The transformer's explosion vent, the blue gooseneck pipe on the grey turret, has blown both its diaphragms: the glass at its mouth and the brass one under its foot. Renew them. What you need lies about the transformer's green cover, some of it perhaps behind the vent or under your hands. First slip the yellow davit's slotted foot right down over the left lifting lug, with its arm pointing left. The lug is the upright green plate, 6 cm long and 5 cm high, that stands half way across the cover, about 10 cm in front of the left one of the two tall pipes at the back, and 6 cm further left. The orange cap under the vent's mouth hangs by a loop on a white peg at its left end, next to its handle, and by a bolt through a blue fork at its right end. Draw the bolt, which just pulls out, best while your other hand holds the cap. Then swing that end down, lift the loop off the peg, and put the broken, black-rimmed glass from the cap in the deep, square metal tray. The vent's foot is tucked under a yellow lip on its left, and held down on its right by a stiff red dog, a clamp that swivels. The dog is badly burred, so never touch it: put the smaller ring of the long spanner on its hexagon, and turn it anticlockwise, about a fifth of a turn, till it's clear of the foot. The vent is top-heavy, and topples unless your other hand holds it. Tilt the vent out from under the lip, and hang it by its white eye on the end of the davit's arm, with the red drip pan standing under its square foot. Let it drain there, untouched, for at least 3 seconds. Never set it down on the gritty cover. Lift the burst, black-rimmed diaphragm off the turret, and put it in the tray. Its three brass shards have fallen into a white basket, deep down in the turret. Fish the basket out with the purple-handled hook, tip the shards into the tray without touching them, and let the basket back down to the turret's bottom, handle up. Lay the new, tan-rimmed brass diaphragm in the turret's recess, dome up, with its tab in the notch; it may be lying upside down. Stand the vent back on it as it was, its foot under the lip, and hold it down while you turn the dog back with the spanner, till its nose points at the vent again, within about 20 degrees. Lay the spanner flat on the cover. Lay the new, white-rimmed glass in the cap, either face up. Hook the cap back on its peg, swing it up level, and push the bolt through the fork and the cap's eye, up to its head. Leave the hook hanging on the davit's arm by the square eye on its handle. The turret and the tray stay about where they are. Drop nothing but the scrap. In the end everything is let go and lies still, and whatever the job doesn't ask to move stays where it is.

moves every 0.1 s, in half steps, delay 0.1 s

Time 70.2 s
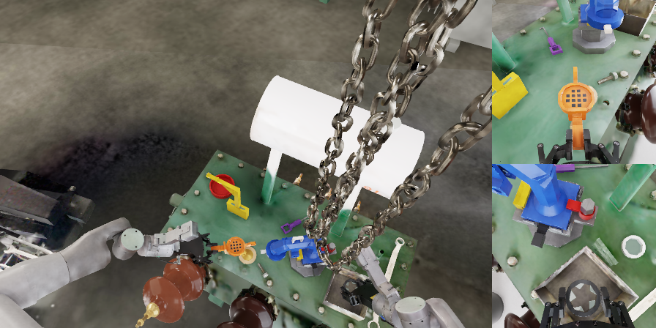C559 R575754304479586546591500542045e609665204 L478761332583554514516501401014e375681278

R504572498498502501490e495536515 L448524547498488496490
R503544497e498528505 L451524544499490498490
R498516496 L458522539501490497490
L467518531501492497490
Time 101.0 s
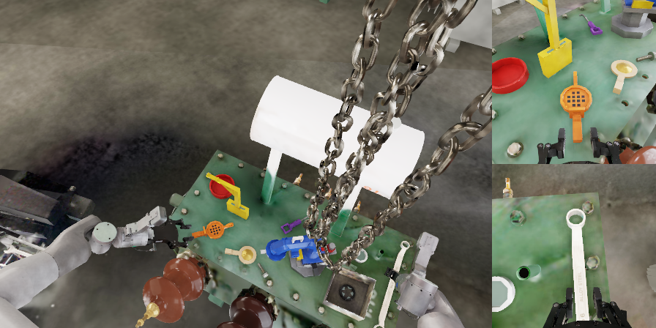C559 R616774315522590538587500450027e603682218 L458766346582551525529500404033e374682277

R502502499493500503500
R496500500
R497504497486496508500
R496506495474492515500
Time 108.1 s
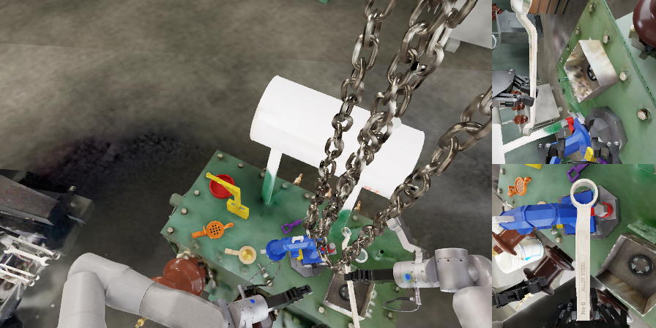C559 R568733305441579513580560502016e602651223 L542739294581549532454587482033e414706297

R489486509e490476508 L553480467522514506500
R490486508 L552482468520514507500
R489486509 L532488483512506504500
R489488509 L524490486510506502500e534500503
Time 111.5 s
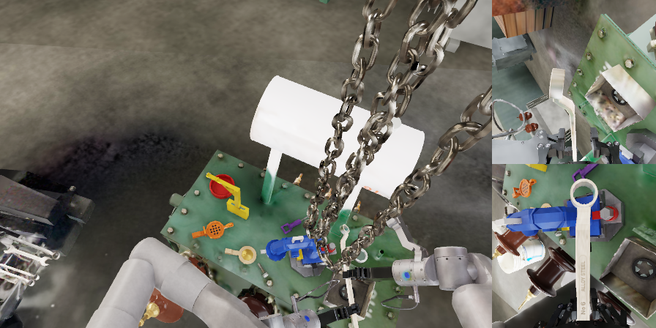C559 R567732306440579514580560503016e601649225 L567732285577557529440580503033e447700303

L512502502496500502500
L512504502
L512502504
L510504502
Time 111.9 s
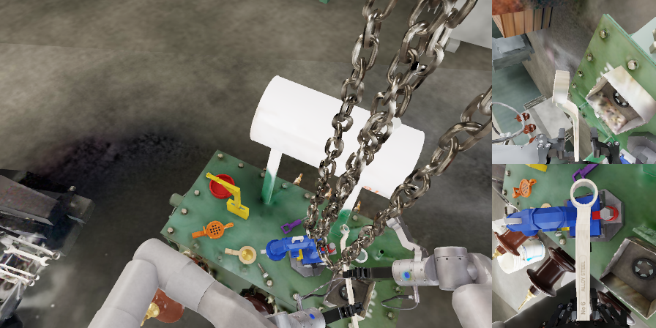C559 R567732306440579514580560503016e601649225 L569733285576558529439579502033e449700303

L504502500
hold
hold
hold
L501498497498500501466
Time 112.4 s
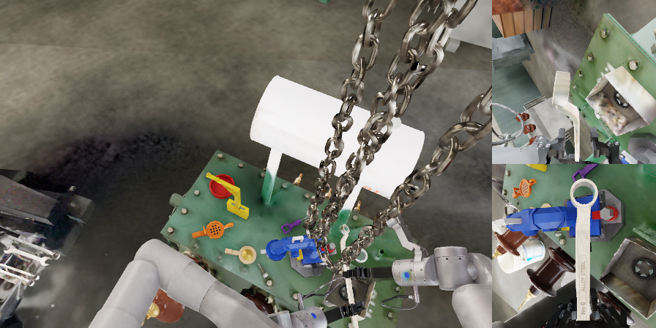C559 R567732306440579514580560503016e601649225 L570733286576558529439579501033e450700302

L501498497498500501466
L500498500500500500479
L499500503500498500494
L499500503500498500494
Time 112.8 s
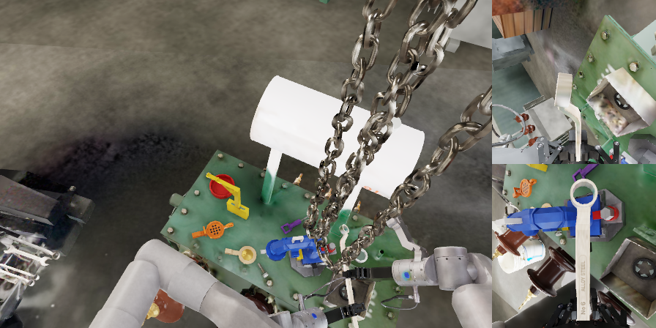C559 R567732306440578514580561504016e601649225 L570733285576558528439579501006e450700302

L499502503500500500494
hold
hold
hold
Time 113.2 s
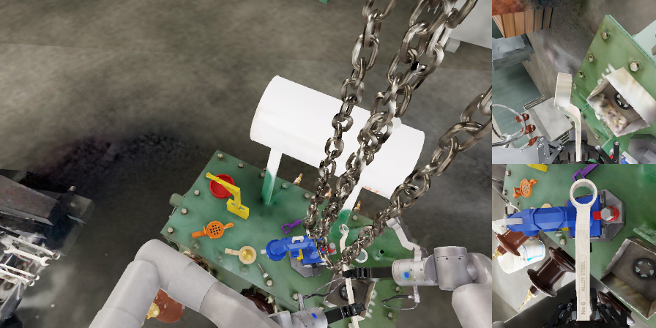C559 R567732306440578514580561504016e601649225 L570733285576558528439580501006e450700302

hold
R500500500500502500522
R500500500500502500522
R499500498500500500518
R499500498 L501496497
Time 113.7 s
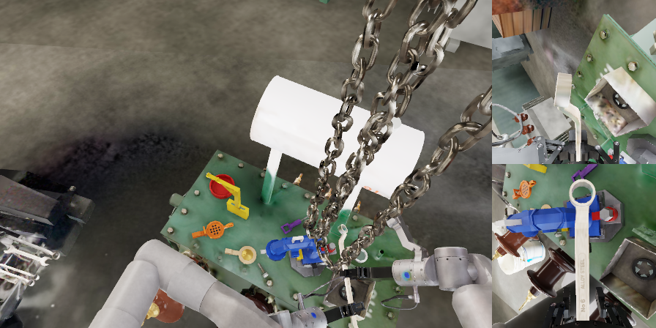C559 R567732306440579515580560503035e601648224 L570734286576558528439579500006e450700302

L501496497
L501496497
L502496499
L502496499
L502496499
R521482489503502501500 L502496499
R544464480505502502500 L502496499
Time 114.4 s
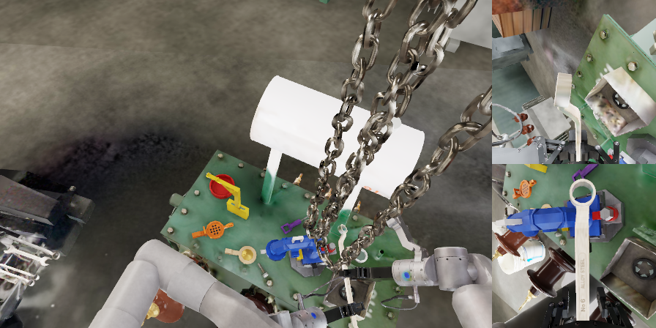C559 R567731306440578515580561503037e601648223 L570734286576558528439579500006e450700302

R550462479505504502500
R525496470510510504500 L481478491
R499530457516514506500 L459458485
R489544442516514508500 L452446483
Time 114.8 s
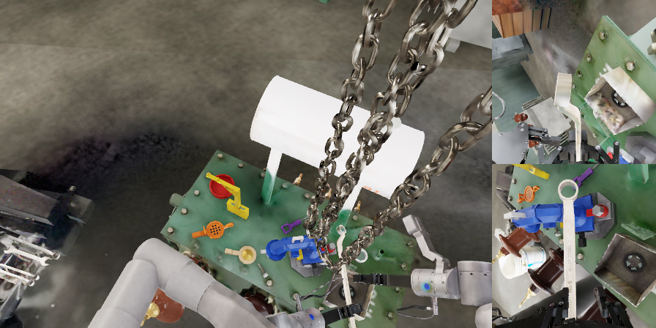C559 R573728301439576523579562505037e605648214 L567731284576559528439579500006e449699303

R492528460509508507500 L470466491
R493530462509510507500 L469466504493496503494
R489538459516512506500 L455460517486492508494
R486550441517516510500e510550405 L453442522487490505494e470452521
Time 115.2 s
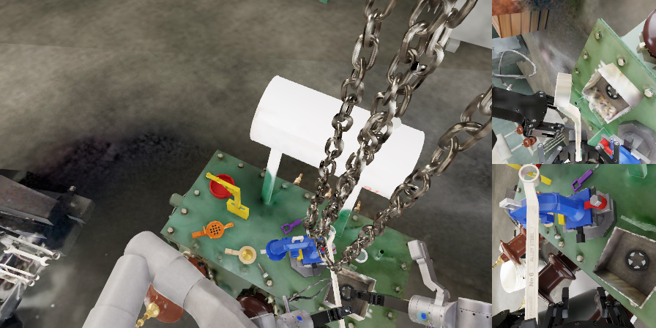C559 R572734294439570536577564506037e609652200 L559724282574562527437577496006e445695306

R492532460509510507500e506538437 L473464513493494503494e483456518
R491532458509510507500 L475466523491492504494
R488538455518512506500 L463464531482488508494
R486550441515516509500 L463454537483488507494
